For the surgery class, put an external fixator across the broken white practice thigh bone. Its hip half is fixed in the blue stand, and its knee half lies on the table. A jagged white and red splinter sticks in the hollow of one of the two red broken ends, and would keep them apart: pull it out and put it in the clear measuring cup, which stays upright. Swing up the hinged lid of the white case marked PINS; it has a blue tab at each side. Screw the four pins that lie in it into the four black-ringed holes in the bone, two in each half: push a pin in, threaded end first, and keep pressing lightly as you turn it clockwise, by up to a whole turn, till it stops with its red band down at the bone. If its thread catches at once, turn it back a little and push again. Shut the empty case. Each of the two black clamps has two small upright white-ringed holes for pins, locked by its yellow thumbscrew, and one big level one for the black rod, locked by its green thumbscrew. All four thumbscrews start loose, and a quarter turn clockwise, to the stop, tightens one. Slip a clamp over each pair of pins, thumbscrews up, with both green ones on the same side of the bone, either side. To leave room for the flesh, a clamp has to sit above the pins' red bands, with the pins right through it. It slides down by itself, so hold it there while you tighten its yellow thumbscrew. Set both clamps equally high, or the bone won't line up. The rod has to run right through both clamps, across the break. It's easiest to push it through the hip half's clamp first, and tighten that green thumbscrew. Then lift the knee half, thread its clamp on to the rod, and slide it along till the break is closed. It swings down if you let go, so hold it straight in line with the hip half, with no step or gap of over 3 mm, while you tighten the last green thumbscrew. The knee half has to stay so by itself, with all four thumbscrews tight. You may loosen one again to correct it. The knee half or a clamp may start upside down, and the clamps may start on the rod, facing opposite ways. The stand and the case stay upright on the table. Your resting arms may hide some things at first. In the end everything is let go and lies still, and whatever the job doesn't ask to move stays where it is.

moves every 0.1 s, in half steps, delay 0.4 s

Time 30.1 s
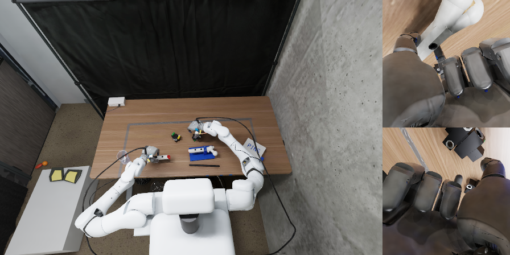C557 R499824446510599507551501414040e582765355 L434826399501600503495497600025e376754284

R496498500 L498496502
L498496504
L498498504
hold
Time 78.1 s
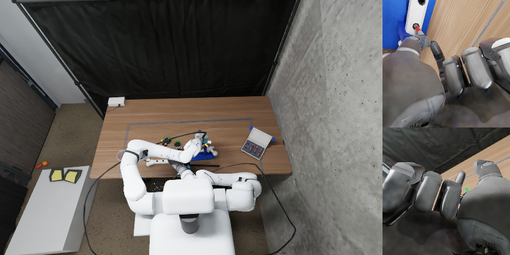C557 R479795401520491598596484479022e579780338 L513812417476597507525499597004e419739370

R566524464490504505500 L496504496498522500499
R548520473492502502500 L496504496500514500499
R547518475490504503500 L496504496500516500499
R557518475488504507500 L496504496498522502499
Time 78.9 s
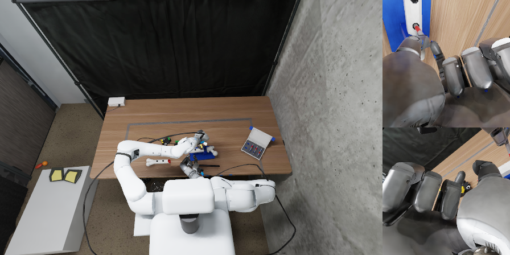C557 R499802390525505597596490476019e600771325 L513812417479597514550498586004e409736367

R568500510483508509500 L496504498498522502499
R569494518485508509500 L496504498498522502499
R573496520481510511500 L496504498500526502499
R575490526483510509500 L496504498500524502499
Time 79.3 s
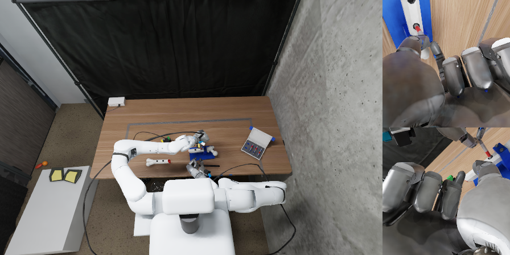C557 R509806387528518594596492473019e610759321 L513812417481597517562498579004e406733366

R568488530486514505500 L496504498498524502499
R547488521492506506500 L496504500498514500499
R549486521491502512500e510466396 L494504500500516500499
R563498514481502513500e508500354 L496506498500520502499
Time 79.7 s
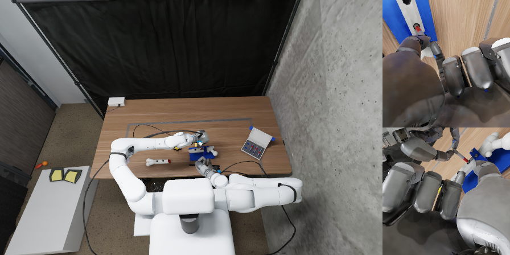C557 R522806389531534589595496468019e619743318 L514812417483597520574499567004e404730366

R597498519473508519500e505516330 L496506500498522502499
R637496530465516520500e504514324 L496504500498524502499
R647494530469520514500e503506340 L496504500500516502499
R649492528473520509500e502500362 L496506500e500506500
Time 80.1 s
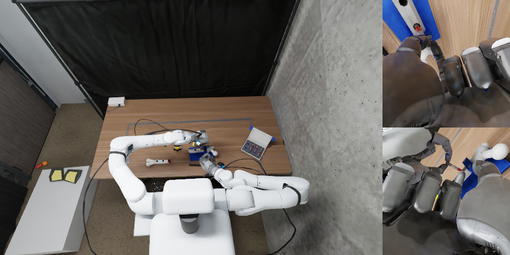C557 R525805391532539587594497467019e621737313 L513812417486597522582499557004e404727367

R657492527473522509500e501496380 L496506498500508500499e502506500
R659496529471522510500e501492408 L496506500498518500499
R648498534471522512500e501490446 L496506500498524502499
R618494541479520511500 L496506500500524502499
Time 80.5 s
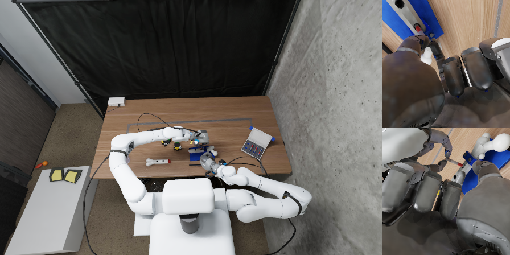C557 R528806393528550582594501467019e620741301 L514812417488597523588500547004e406725368

R586500539481512511500 L496506500500522502499
R580504538481510511500 L496506500500522502499
R584504543481512509500 L496506500500524502499
R554500531488508505500 L496506500500514502499
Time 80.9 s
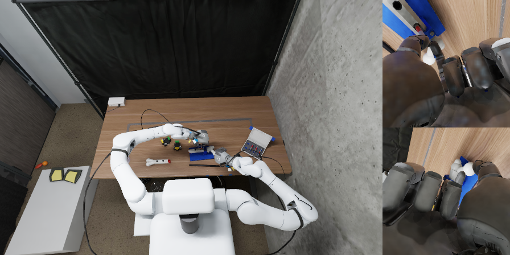C557 R551807396532567567590501456019e621741291 L514812417492597524594499534004e409724369

R554502531488508505500e500502530 L496506500500514502499
R558506529483508511500e500500540 L496506500500520502499
R574506540481510511500 L496506500498524502499
R550502529488506507500 L496506500498514502499
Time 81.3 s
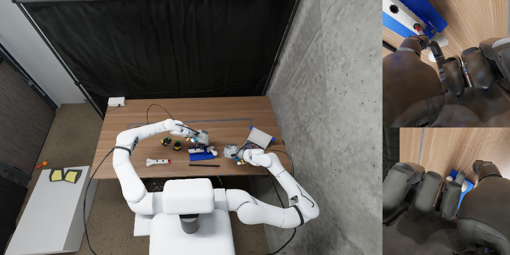C557 R565808402530577556587502450019e622738295 L514812416495597525598500520004e413722372

R553506527488506505500 L496506500500514502499
R559512525481508509500e497484554 L496506500500520500499
R578514534479510509500e496468570 L496506500500524502499
R548504529488508507500 L496506500500514502499
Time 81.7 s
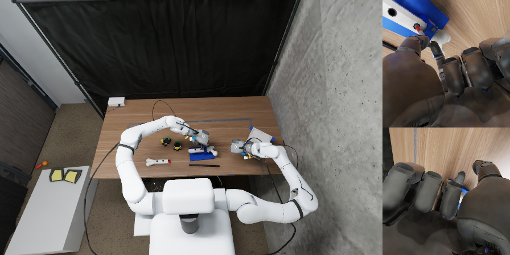C557 R575810407527585545584502446019e622735303 L514812416498597525600500507004e419721374

R552510531490506499500 L496506500500514502499
R552524529488502501500e493510558 L496506500500520502499
R570530536486504499500 L496506502500524502499
R542512536494504504500 L496506502500514502499
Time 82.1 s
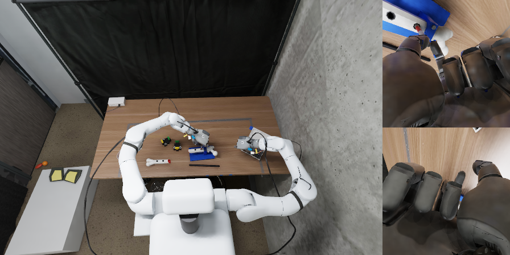C557 R585812411523591534582501442019e621732313 L514812416502597525600500494004e425720375

R530516544496502502500 L496506502
R536526544496498498500 L496506500
R536534542496498498500 L496506500
R520518535 L496506500
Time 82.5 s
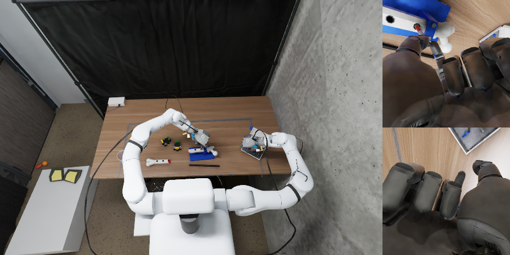C557 R595819414524594525581495442019e620734322 L514813416505597525598500480004e431719376

R517516527498500498500 L496504500
R521518521 L496504500
R517518519498500498500 L496504500
R515514517 L496504502
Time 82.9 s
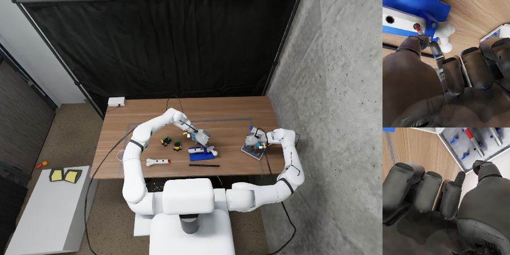C557 R602825420526594523582491443019e616740332 L514813416505597525598500480004e432719376

R513512515498500500500 L496504500
R511510513e493490524 L496504500
R507506512500500500500 L496504500
R514506509498500496500 L496504500
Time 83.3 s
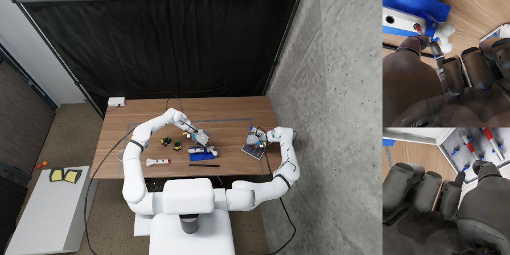C557 R607829424529593522582488444019e613741337 L514813416505597525598500480004e432719376

R516506507 L496504500
R508506508 L496504500
R506504506 L496504500
R502500504 L496504500
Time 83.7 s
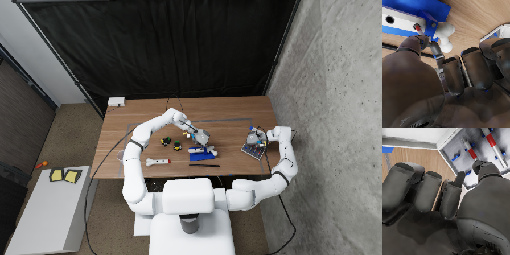C557 R609832425530593521582486444019e612741341 L514813416505597525598500480004e432719376

R500498502 L496504500
L496504500
L496504500
L496504500
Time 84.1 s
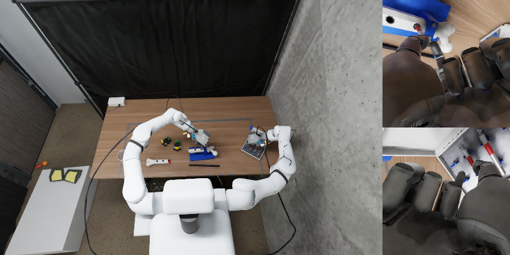C557 R610833426530593521582486444019e610741343 L514813416505597525598500480004e432719376

L496504500
L496504500
L496504500
R504516504 L496504500500500500517
R504530506 L496504500500500500517
R502534502498498500500 L496504500500500502511
R498526500 L506496498
R500520502 L506496498
R500518500 L504496502
R500518498e498496506 L502496502
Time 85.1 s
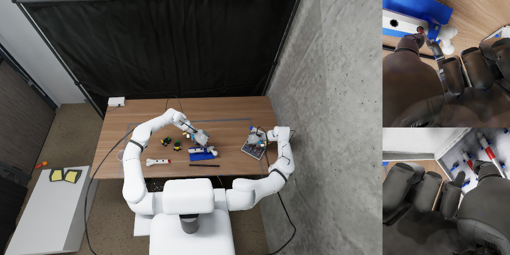C557 R611837427530593521582486445019e609742345 L512814416504597525598501481016e432719376

R500512498e500494504
R508508494 L500500500500484500500
R506502498 L500502500500468500500
R504500500500500498488 L496504498500462498500
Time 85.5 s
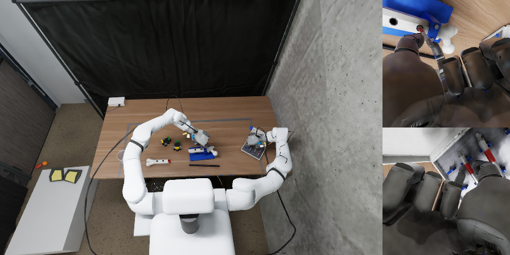C557 R609840428528594521582488445019e607743346 L513814416504597525598501481016e430720376

R502500500500500498488 L496502494500462498500
L496502494498462500500
L498500492498462500500
L500500492500462500500
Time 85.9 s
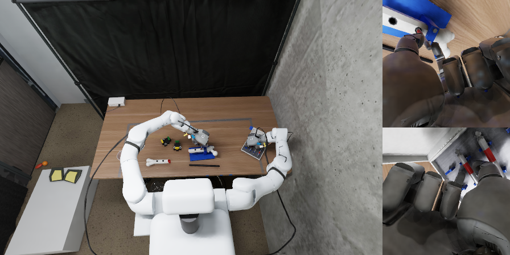C557 R610841427530593521582486445009e607743347 L513814417499597526600501499016e423721375

L503498490500462498500
L505500490500462498500
L503502490498462500500
Re502490504 L503502488498464500500
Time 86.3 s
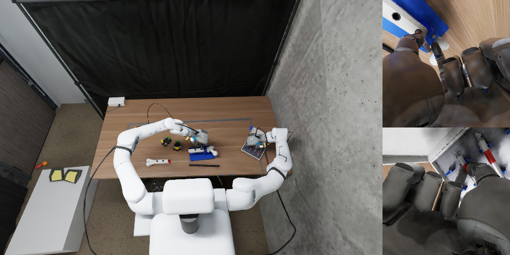C557 R610841427530593521582486445005e607743347 L512813418491597524596502528016e411724371

Re502488504 L505500490500462498500e483538481
L505500488500462498500e489542483
L507502486498462498500
L507502488498462498500
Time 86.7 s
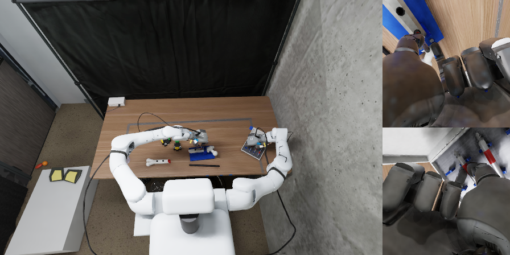C557 R610841427530593521582486444005e608742347 L512813418485597521585502553016e405728367

L507502490498462498500
L509504488498462498500
L509504488500462500500
L509506488500462500500
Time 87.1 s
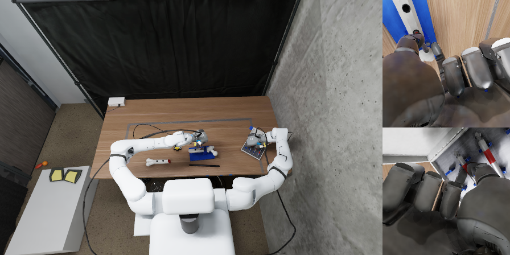C557 R610841427530593521582486445005e608741347 L511813418480596517566501575016e404735365

L509510486498464498500
L507512488498464498500
L507512490498462500500
L506510492498478500500
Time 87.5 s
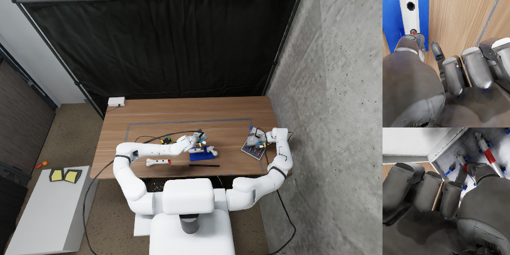C557 R610841427530593521582486445005e608741347 L511813418476596511542500591016e410741366

L504508492
L498504498
hold
hold
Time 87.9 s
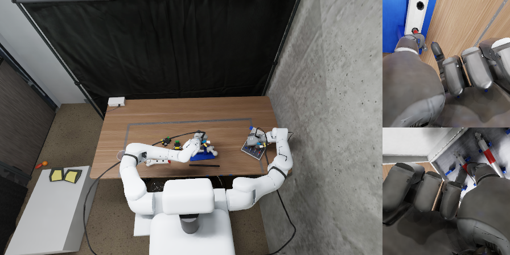C557 R610841427530593521582486445005e608741347 L512814417475597505520501598016e419744367

hold
R500482500 L502502500
R500466500 L504500498
R500460502 L506500498
R500462508
R498468506
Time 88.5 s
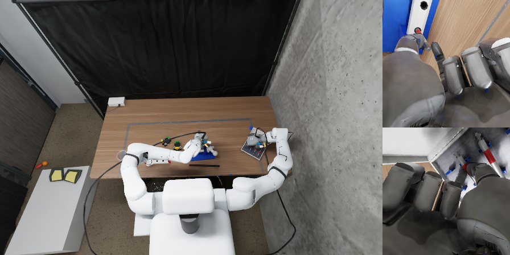C557 R610841427530593520582485445005e608741347 L512814417475597504520501598016e420745368

R498470506
R498474506
R498476506
R498478506
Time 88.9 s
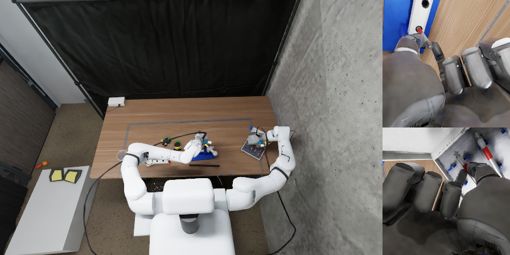C557 R611835426530593520582485445005e610738345 L513814417475597504520501598016e421745368

R498482506
R498488506
R498490506
R498492506 L500500500500500502483
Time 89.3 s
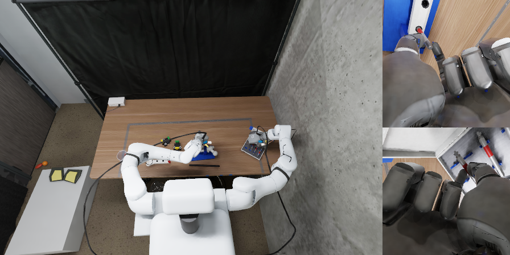C557 R611831426530593520582485445005e611737345 L513814417475597504520501598016e421745368

R498492504 L500500500500500502483
R498494504
R498496502
hold
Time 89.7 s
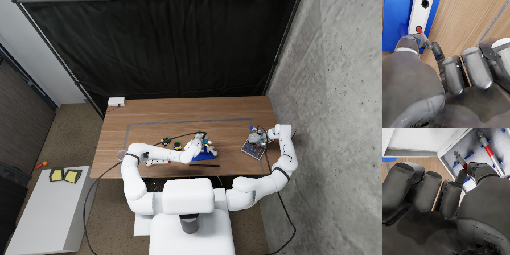C557 R611831427530593520582485445005e611736344 L513814417475597504520501598005e421745368

hold
hold
hold
hold
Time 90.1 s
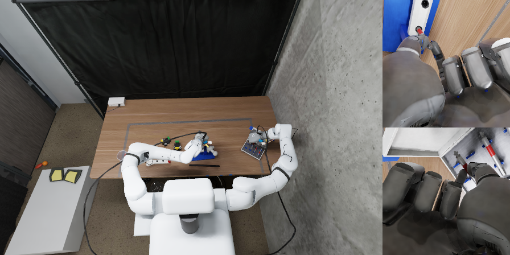C557 R611830427530593521582486445005e611736344 L513814417474597504520501598005e420744368

L500500500500516500498
L498500500500532500498
Re502490504 L498498500500540498498
Re502488504 L496498500500540498498
R506500500 L496498500500540500498
L496498500500540500498
L496498500500540500498
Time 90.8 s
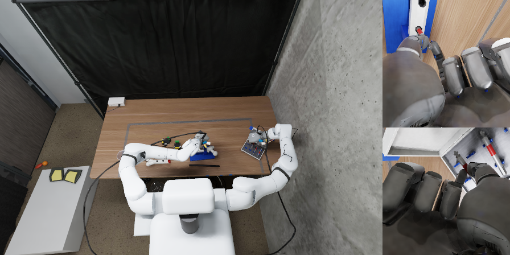C557 R610830427529593521582487445005e611736344 L513815417476597509537501593005e414742367

L496500500500538500498
L496500500500538502498
L496502500500540502498
L496502502500540502498
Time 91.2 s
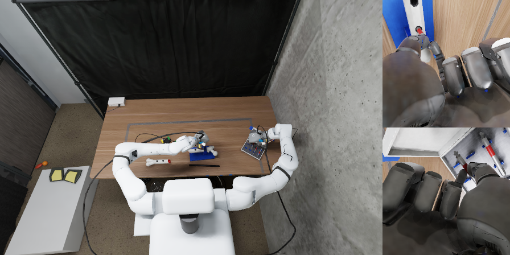C557 R611830427530593521582486445005e612735345 L513814417480597516562500578005e406737365

L496502502498540500498e508484508
L496502502498540500498e515486513
L496502502500538500498
L496502502500540502498
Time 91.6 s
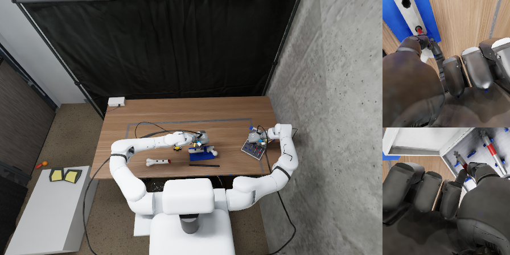C557 R610830427530593521582486445005e611735345 L513814417485597521581500558005e404732366

L496504500500540502498
L496504502500540502498
L496504502498538502498
L496502502498538502498
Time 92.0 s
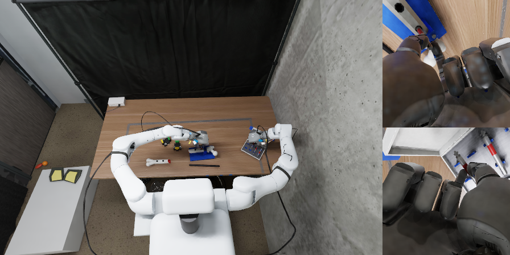C557 R610830427530593521582486445005e611735345 L513814416492597525595500532005e409729369

L496502502500538502498
L496502502500538502498
L496502502500538502498
L496504502498522502498
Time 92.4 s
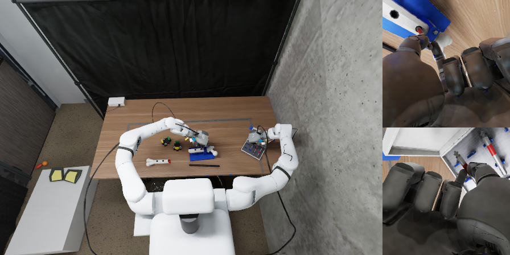C557 R610830427530593521582486445005e611735345 L513814416499597526600500504005e419725373

L496504502498506502498
L496504502
L496504500
L496504500
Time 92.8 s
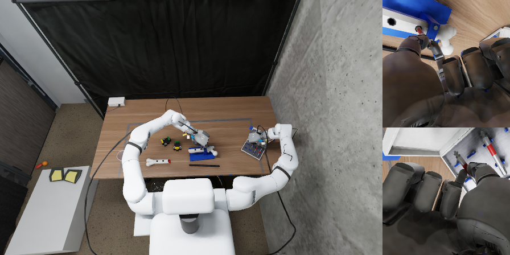C557 R610830427530593521582486445005e611735345 L513814416505597526598500480005e429722376

L496504500
L496504500
L496504500
L496504500
L496504500
L496502500500500502516
L496502500500500502516
L496502500500500502511
L506496498
L506496498
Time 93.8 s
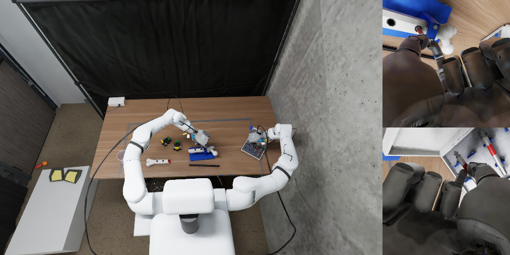C557 R610830427530593521582486445004e611735345 L513814416505597525598500480005e431722376

L504496498
L504498500
L502496500500484498500
L500496500500466500500
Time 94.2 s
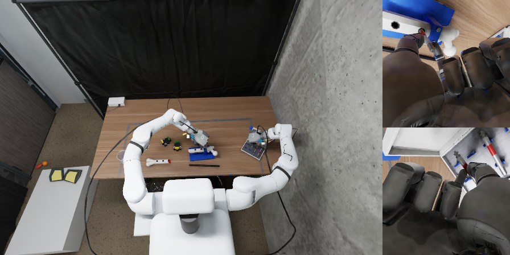C557 R610830427530593521582486445004e611735345 L512815416504597525598502480016e431722376

L498496498500462500500
L500494496500462498500
L500492496500462498500
L498492494500462498500
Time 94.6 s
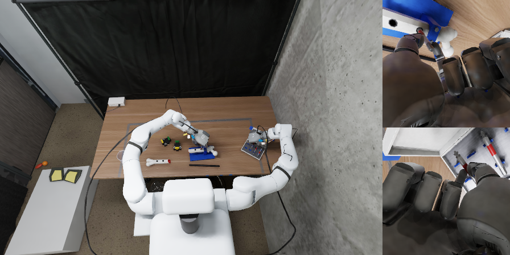C557 R610830427530593521582486445004e611735345 L512815417500597525600502493016e426723375

L502494492500462498500
L502496492500462500500
L504498492500462500500
L504498492500462498500
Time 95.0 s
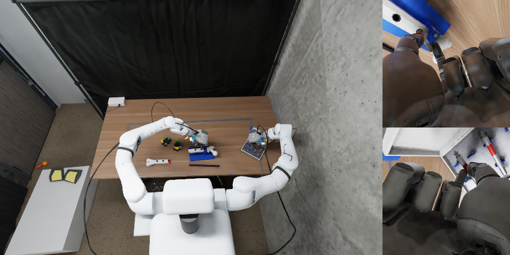C557 R610830427530593521582486445004e611735345 L512814417493597525598501521016e413727371

L504498492500462498500
L505498490500462500500
L507498490500462498500
L507498490498462498500e501542486
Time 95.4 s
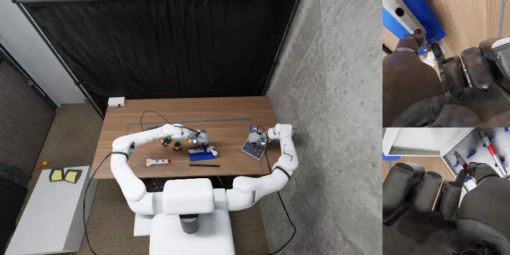C557 R610830427530593521582486445004e611735345 L512813418486597522588502547016e406731367

L504500492498462498500e509544488
L508500492498462498500
L511502491500462498500
L509502490500462498500
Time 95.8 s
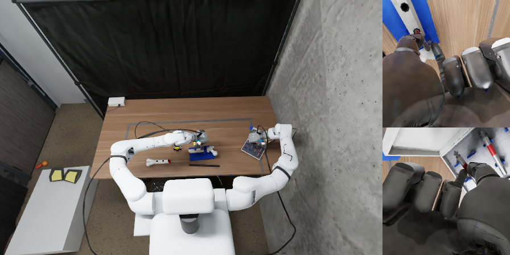C557 R610830427530593521582486445004e611735345 L511813418480596518571502570016e404737364

L509506486498462498500
L509508488498462498500
L509508490498462498500
L507508490498462500500
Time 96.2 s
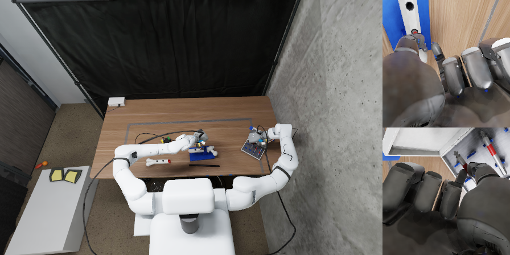C557 R610830427530593521582486445004e611735345 L511813418476596512549501587016e408744363

L504508494498478500500
L506506494500494500500
hold
hold
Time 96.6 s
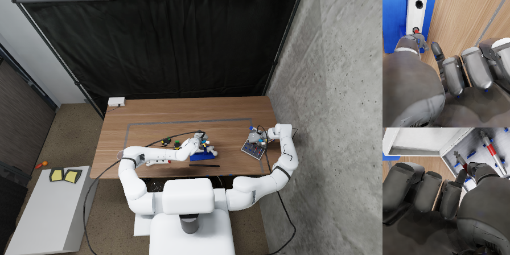C557 R610830427530593521582486445004e611735345 L512813417474597505522501597016e416749365

hold
hold
L502498502
L504496504
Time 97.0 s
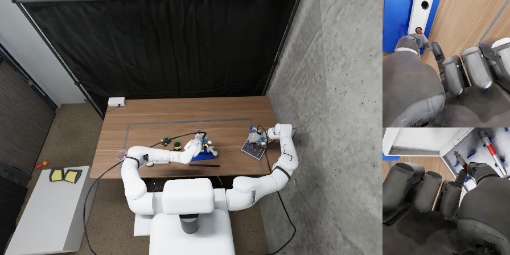C557 R610830427530593521582486445004e611735345 L512814417474597504520501598016e420750365

L504496504
L502496502
L502496500500500498483
L500498502500500498483
L500498500
hold
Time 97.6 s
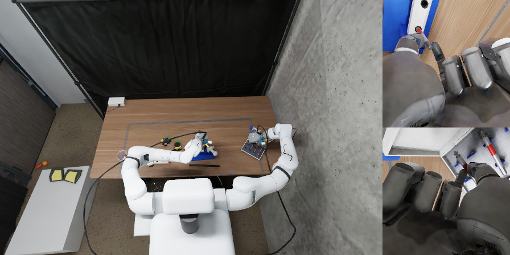C557 R610830427530593521582486445004e611735345 L513814417474597504520501598016e420750365

hold
L500500498500516500498
L500502498500532500498
L498500498500540500498
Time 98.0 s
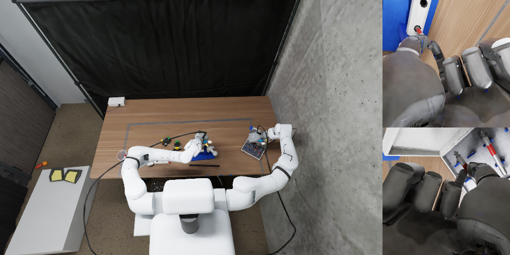C557 R610830427530593521582486445004e611735345 L513814417475597504520501598005e418749365

L498500498500540500498
L496500498500540500498
L496502498500540500498
L496502500500540500498
L496502500500538502498
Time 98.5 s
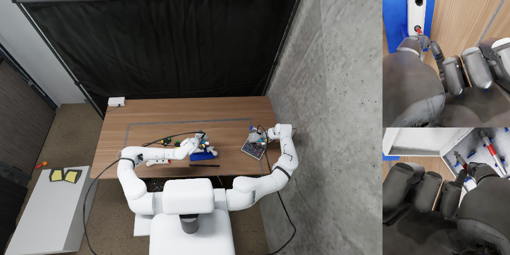C557 R610830427530593521582486445004e611735345 L513814417477597511544500590005e411746363

L494502500500538502498
L494502500498540502498
L494502502498540502498
L494504502500540502498
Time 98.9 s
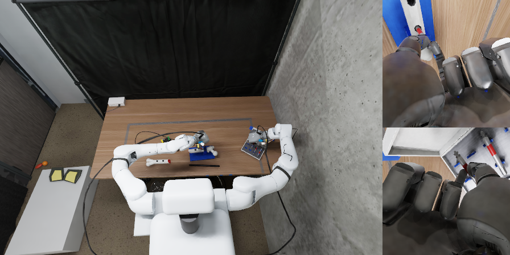C557 R610830427530593521582486445004e611735345 L513814417481597517567500574005e405740363

L494504502500538502498
L494506502498538502498
L494506502498540502498
L494506502500540502498
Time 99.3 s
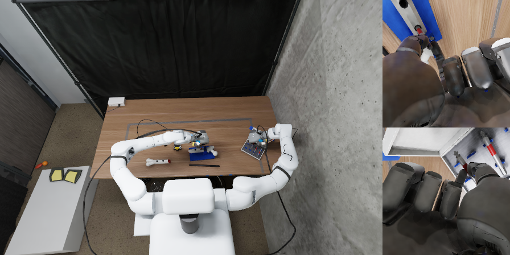C557 R610830427530593521582486445004e611735345 L513814417487597522585500552005e405735365

L494504502500538502498
L494504502500538502498
L496504504498538502498
L496504504498538502498
